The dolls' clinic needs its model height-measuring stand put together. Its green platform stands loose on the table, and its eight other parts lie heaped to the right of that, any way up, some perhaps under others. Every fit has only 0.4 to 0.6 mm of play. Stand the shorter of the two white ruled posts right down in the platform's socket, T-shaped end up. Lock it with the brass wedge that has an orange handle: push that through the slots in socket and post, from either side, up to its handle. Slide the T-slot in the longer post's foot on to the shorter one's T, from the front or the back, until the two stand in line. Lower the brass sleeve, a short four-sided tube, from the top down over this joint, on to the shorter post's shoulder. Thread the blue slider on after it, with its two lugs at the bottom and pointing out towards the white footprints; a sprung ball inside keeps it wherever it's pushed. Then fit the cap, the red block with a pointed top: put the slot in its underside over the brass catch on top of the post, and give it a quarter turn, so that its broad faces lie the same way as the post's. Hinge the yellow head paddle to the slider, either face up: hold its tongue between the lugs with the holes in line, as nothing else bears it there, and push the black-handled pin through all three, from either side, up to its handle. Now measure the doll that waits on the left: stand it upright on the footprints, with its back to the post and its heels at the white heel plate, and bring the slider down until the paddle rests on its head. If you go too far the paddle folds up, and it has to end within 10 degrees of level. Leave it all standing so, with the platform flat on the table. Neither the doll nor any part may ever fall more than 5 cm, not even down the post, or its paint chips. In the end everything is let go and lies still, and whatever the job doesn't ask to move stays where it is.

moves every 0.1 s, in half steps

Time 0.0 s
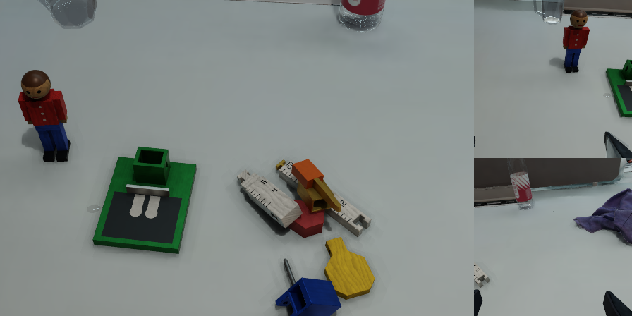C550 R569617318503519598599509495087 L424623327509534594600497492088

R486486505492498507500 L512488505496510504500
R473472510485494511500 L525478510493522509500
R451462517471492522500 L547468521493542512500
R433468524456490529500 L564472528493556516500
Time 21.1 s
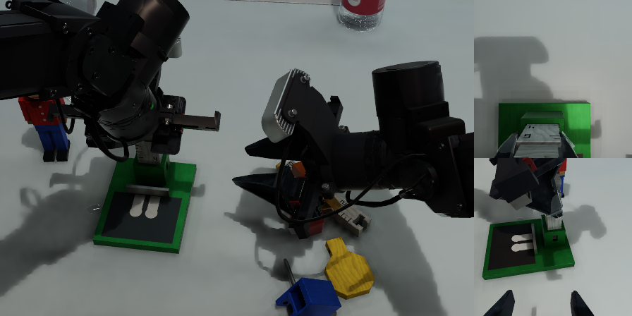C550 R498634360413541528531498595040 L475638373503590543599502487026

L502512500
L502508502
L502508502
L502508502
L502508502
L502508502
L502508502
L502508502
L502508502
L502506502502500498515
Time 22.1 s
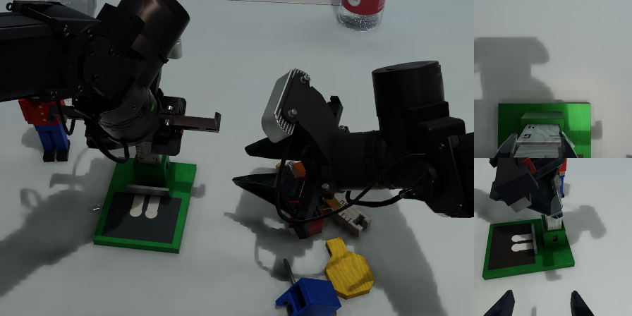C550 R498634360413541528531498595040 L475638373503590543599502487026

L502504502502500498515
L502504502500500500512
hold
hold
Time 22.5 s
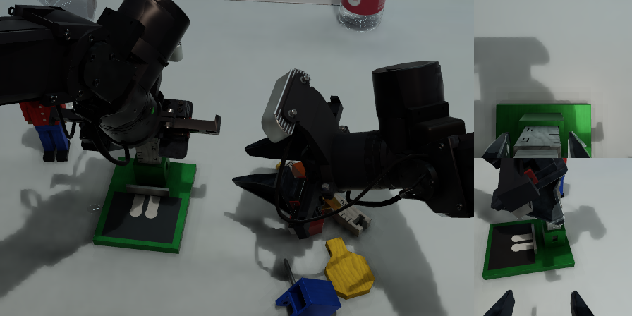C550 R498634360413541528531498595040 L475639373504590543599502487039

hold
hold
R512492499494510494500 L499482492500500500506
R522482499485520491500 L497466484500500500506
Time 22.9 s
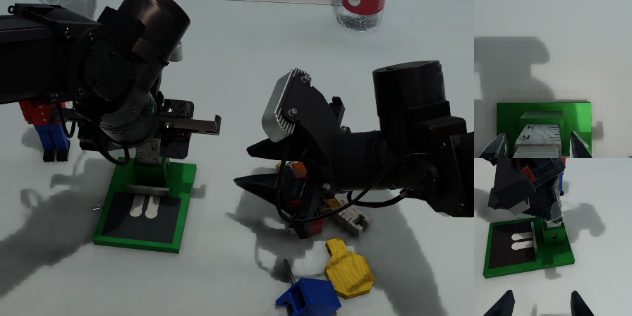C550 R499634360415543530533500594040 L475638372503590543599503487043

R544478497473536484500 L495446478502504498500
R558484494465548478500 L493434478502506496500
R570500491456562473500 L478436475501528488500
R578508491454570471500 L464440472499548482500
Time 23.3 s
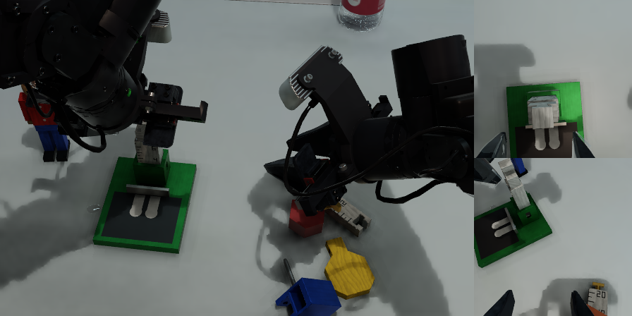C550 R510630360434562543561512578040 L472627368513590542597497476044

R574518493460568473500 L453468479512564475500
R566520496466562474500 L455496481522574472500
R548518501479548479500 L465530486536578474500
R534516504487536485500 L472540496550576473500
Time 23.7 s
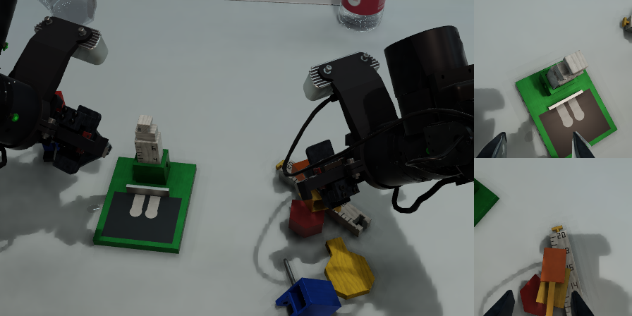C550 R520634360460578548585513551040 L461630363544580540578488439044

R516508505493520492500 L484550501553562479500
R508502505498510496500 L494554506553552481500
R504502502 L505546510541536487500
L509534507530524492500
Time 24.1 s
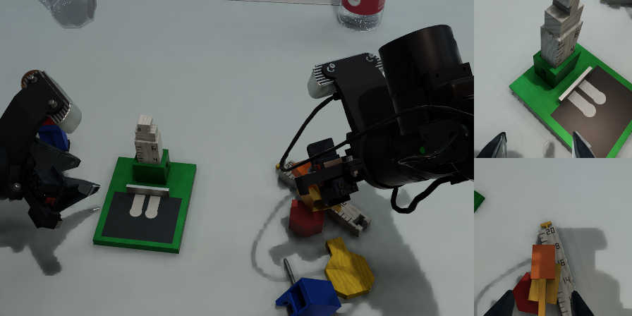C550 R522635360464580548588512546040 L459642363562565543558498419044

L509508507518512495500
L506498502508506495500
L506492500504504496500
L506496498504504496500
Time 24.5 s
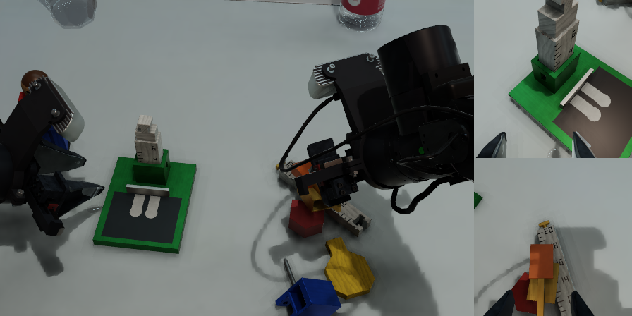C550 R522635360465580548589511545040 L460643364564562545556502417044

L506496498
L504496498
hold
hold
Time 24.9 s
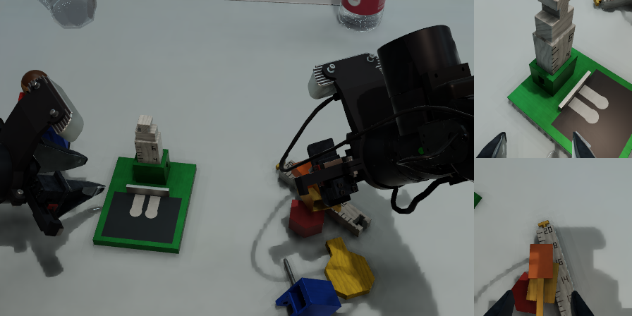C550 R522635360465580549589511545040 L460642364566561544555502416044

hold
hold
hold
R491514509
R483528517
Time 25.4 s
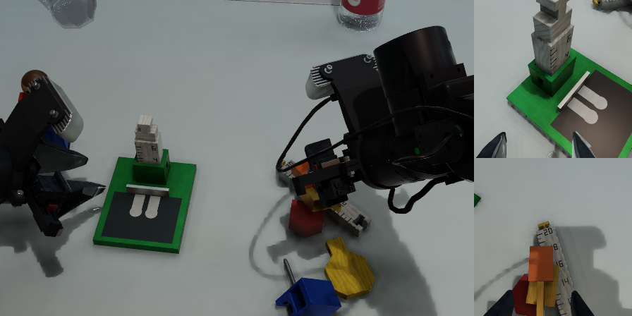C550 R521637361466581548589511545040 L460642364566561544554502416044

R479536523
R480532527
R484522525
R489516519
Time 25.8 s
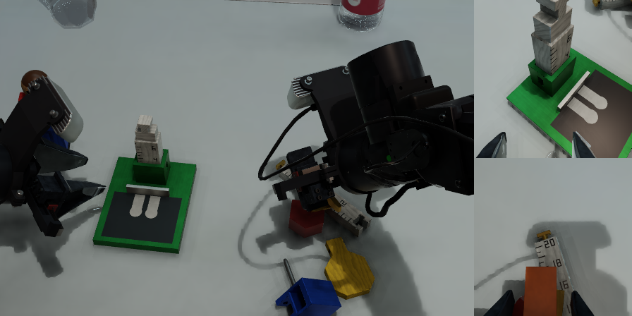C550 R518643365466581547589511545040 L460642364566561544554502416044

R495506510
R498500506
R498496504
R498496504
R498498504
R500498502
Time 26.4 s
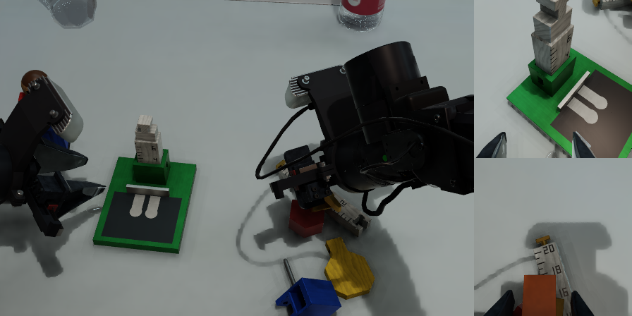C550 R517644366466581548589511545040 L460642364566561544554502416044

hold
hold
hold
R500500500502498500460
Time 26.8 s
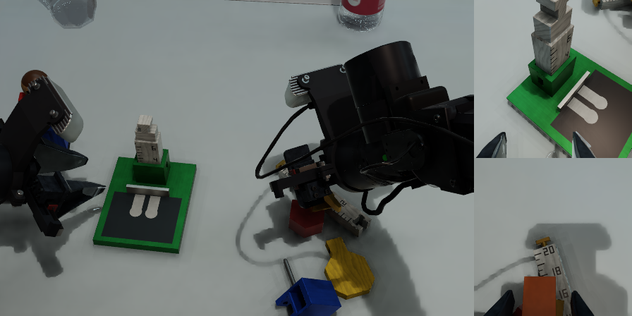C550 R517644366465580549589511545033 L460642364566561544554502416044

R500500500502498500460
R500500498500498500475
R500500498500500500478
R500502498500500500478
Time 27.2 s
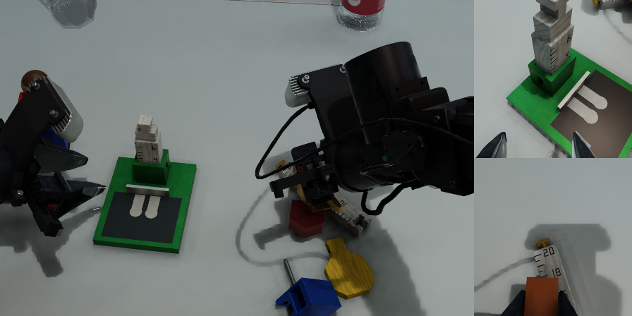C550 R517644366465580549589511545022 L460642364566561544554502416044

R502500498500500500478
hold
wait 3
R500482498
R500462498
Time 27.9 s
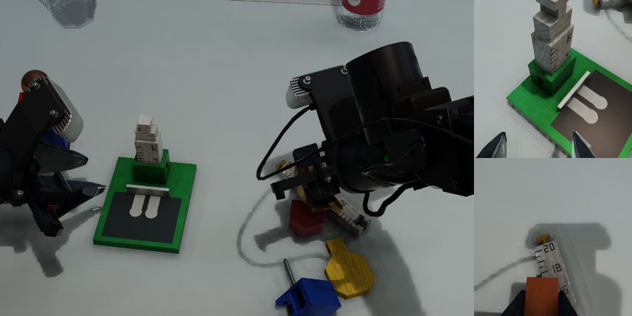C550 R518643365466581548589511545022 L460642364566561544554502416044

R500442502500502500490
R502432506500506500490
R522446499486530499490
R542462491474552498490
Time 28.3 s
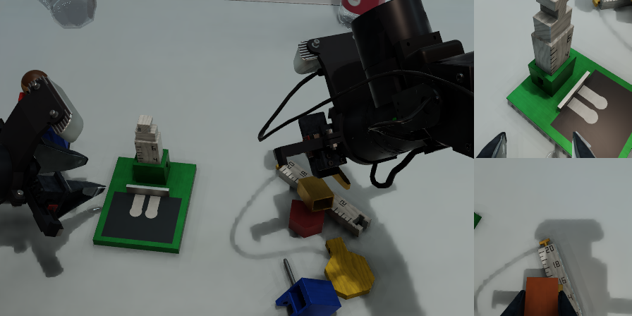C550 R520632365471583547593513535022 L460642364566561544554502416044

R561480486470574494490
R571490481467586492490
R577498481473594488490
R579508481477596483490
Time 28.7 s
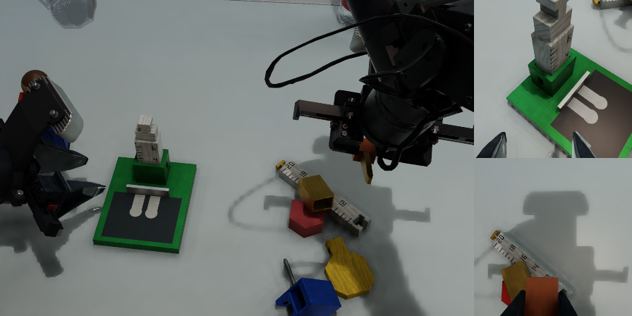C550 R533630362499592538598509482022 L460642364566561544554502416044

R583520479485598479490
R585522478492598476490
R587526478502596472490
R587528478510592467490
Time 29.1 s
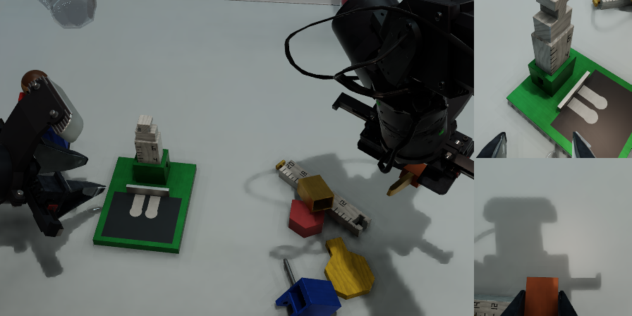C550 R549635358532592524571493430022 L460642364566561544554502416044

R589536480519588461490
R591540482527584458490
R581548485529568460490
R571552485530554464490
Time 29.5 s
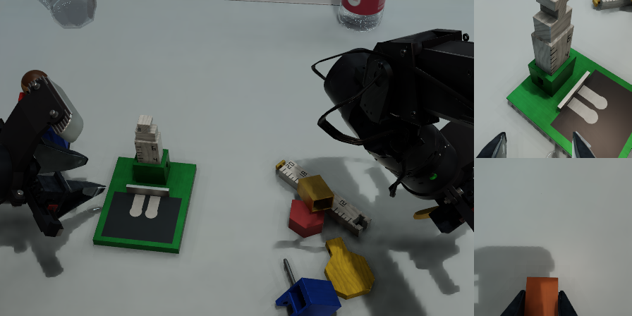C550 R564644353561578513529492405022 L460642364566561544554502416044

R544546495521532477490
R522536503513516485490
R508516505507504491490
R508504503503500492490
